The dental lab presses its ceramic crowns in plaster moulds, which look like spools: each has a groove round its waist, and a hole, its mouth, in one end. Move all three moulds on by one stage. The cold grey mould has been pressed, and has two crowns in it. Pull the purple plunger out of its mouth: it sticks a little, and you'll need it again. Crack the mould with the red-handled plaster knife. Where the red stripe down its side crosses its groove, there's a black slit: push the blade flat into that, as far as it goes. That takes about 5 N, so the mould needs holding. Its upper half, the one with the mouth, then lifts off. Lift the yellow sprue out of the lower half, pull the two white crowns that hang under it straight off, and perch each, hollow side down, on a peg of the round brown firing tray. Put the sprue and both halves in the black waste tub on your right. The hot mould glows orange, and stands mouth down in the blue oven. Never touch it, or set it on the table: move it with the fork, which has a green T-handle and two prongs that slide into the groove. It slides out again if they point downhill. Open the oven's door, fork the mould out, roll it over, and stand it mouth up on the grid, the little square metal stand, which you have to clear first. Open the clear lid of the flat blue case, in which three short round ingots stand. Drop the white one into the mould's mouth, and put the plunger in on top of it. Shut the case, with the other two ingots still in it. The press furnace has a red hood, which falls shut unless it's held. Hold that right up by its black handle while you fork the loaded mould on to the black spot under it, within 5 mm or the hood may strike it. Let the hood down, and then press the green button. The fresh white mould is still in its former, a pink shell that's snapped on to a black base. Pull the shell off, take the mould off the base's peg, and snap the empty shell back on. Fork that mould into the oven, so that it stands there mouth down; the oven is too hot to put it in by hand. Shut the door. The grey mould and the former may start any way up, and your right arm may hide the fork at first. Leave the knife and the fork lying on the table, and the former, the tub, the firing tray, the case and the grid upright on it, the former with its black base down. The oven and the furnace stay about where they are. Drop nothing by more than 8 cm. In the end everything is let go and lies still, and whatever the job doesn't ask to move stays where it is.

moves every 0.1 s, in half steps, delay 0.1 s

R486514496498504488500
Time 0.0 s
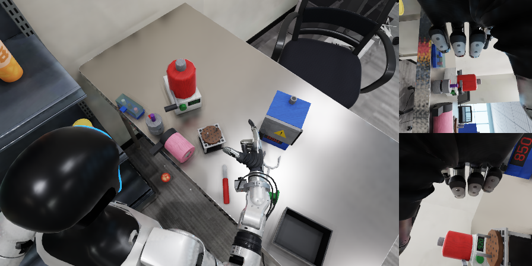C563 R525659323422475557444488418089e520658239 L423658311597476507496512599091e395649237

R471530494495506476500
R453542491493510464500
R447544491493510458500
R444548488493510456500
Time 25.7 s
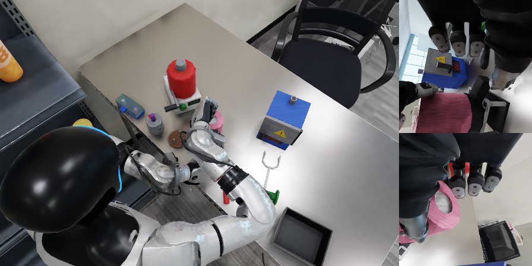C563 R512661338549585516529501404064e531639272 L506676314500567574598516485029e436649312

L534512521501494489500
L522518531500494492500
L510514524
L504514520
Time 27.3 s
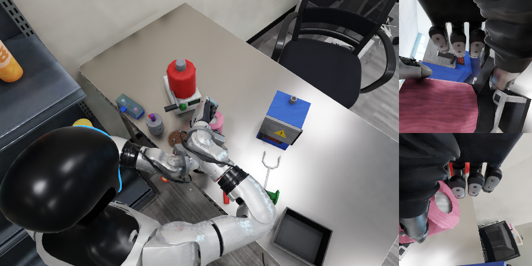C563 R512661338549585516529502404064e531639272 L512680324502567574599510488029e438650311

hold
hold
L499502498500500500469
L499500498500500500469
L500500500500500500486
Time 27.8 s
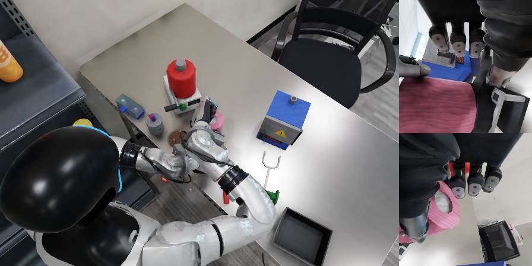C563 R512661338549585516529502404064e531639272 L512680324502567574599510488017e438650311

L500500500500500500486
L500500500500500500486
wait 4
R498494501
R498486501
R498476501
R498466501
R495446504
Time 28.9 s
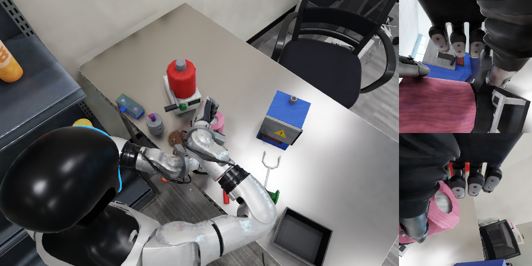C563 R513661337550585513528498404064e532637272 L512680323504567574599509486017e438650311

R493426504507498502490 L495502506
R493422504505498503490
R494422502
R494424502
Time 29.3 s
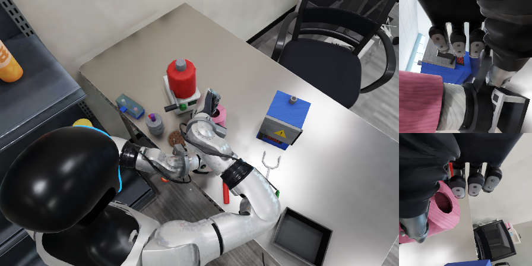C563 R513649338551585514528500404064e532632274 L511680324502567574599510488017e438650311

R494424502
R516438491503504503490
R538452480503510503490
R558470470503516503490
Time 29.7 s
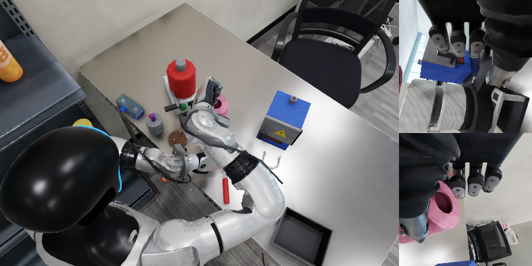C563 R517639336551585513525500403064e534626272 L511680324502567574599510488017e438650311

R560482465503516503490
R555490467505514503490
R548488473507512504490
R540486481507512504490
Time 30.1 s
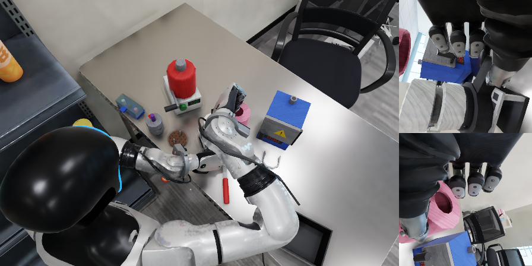C563 R529639329553585506513499401064e537623264 L511680324502567574599510488017e438650311

R533486486507510504490
R526488488507508504490
R520488492506506505490
R515486495507504502490
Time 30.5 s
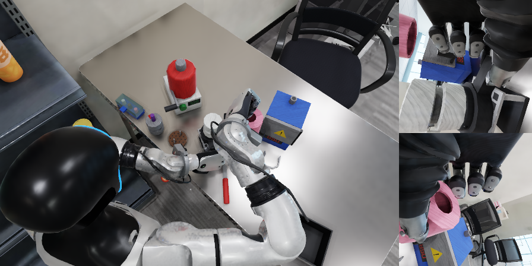C563 R535638326553585503507499400064e538622259 L511680324502567574599510488017e438650311

R512488498505502503490
R513492496505504503490
R511490496505504503490
R513492496505504503490
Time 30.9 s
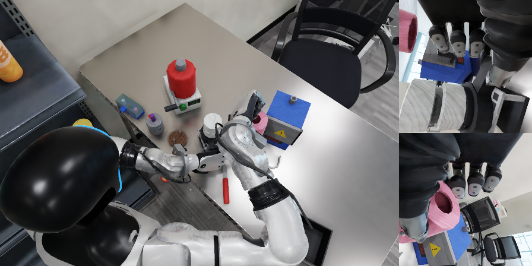C563 R537638324553585502505499400064e538620256 L511680324502567574599510488017e438650311

R514490498507504502490
R510490499505502503490
R505488503507502502490
R501490504
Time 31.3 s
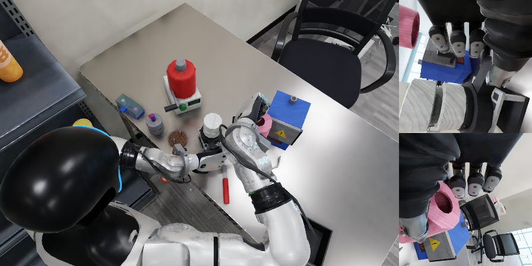C563 R539638323553585502503500400064e538620255 L511680324502567574599510488017e437650311

R499492504
R499492504
R499492504
R497492505
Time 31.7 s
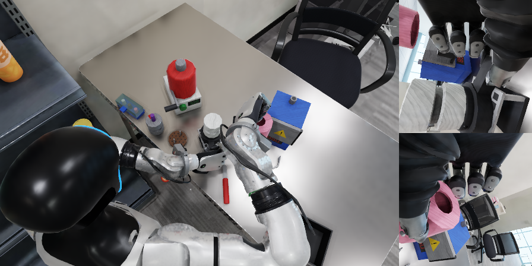C563 R539638324552585502503501400064e538619254 L511680324502567574599510488017e437650311

R499496502
hold
hold
hold
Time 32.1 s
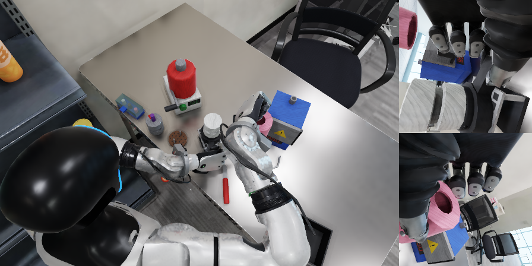C563 R539637324552586503503502400064e538619255 L511680324502567574599510488017e437650311

L500500500500500500518
L500500500500500500518
L500500500500500500515
hold
hold
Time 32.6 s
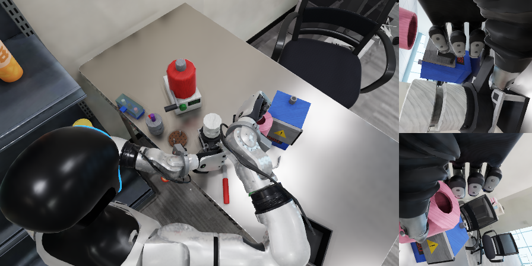C563 R539637324552585503503502400064e538620255 L511680324502567574599510488028e437650311

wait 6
L500488487
L500474473
L498458473496498499500
L500446479491496499500
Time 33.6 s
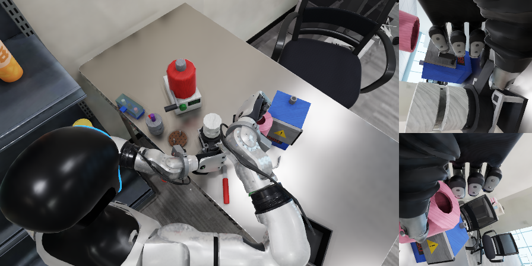C563 R539637324552586503503502400064e538620255 L511677321501567574599510489028e438649311

L501454491489496497523
L501468502489496499523
L502476506491496499532
L500476508491496499523
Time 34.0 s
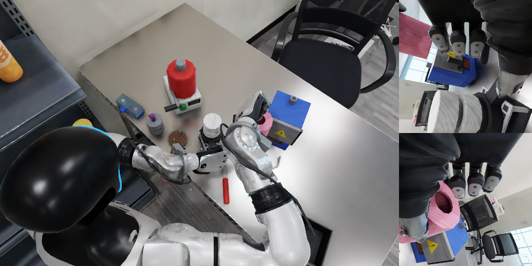C563 R539637324552586503503502400064e538620255 L511671320501572569599509490059e438647312

L499466517482492497512
L499456525474490496500
L500456534465486494500
L500464540460482493500
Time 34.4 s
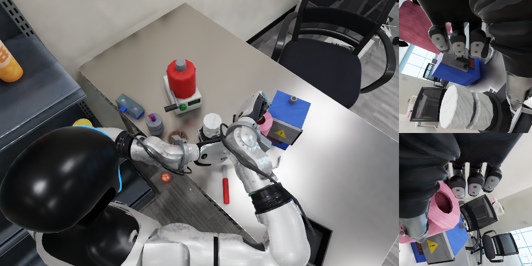C563 R539637324552586503503502400064e538620255 L511665323499580560600506494070e438644314

L498470542456480493500
L498470542456480493500
L498472542456480493500
L498472542456482493500
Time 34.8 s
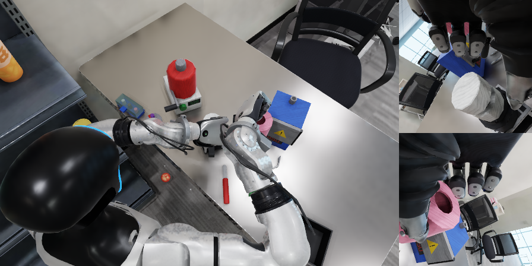C563 R539637324552586503503502400064e538620255 L511660330496593537600502505070e439640315

L498474542454482493500
L500474540453482491500
L499480532460484493500
L499488525469488495500
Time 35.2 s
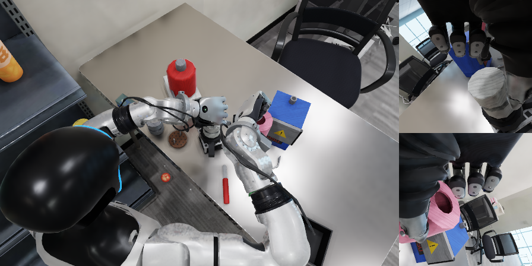C563 R539637324552586503503502400064e538620255 L510657337497599512599501516070e441636315

L500492519477492494500
L501492516480492496500
L501498510489496497500
L503506503495498497500
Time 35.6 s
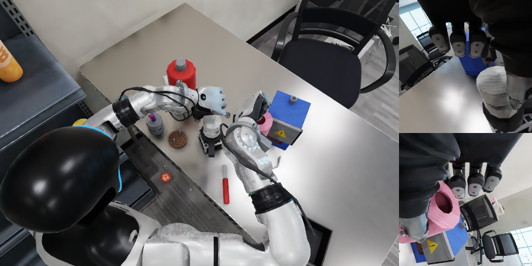C563 R539637324552586503503502400064e538620255 L510656340499600500598501520070e442634315

L502508499
L500506500
hold
hold
